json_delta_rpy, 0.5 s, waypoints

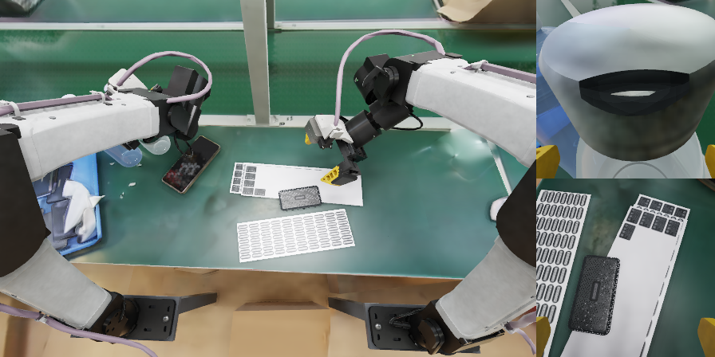R 326 -98 118, -21 66 -72, 96 30 -1, 93. L 418 328 149, 41 86 -32, 89 -44 -6, 93. Camera 70 -4 579, 41 3 -91, 3 -100 -2

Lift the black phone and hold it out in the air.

{"right": {"position": {"x": 0.1, "y": -0.1, "z": 0.0}, "grip": 1.00}, "left": {"position": {"x": -24.2, "y": -53.1, "z": 5.9}, "rotation": {"roll": -6.9, "pitch": 1.5, "yaw": -4.2}, "grip": 1.00}}
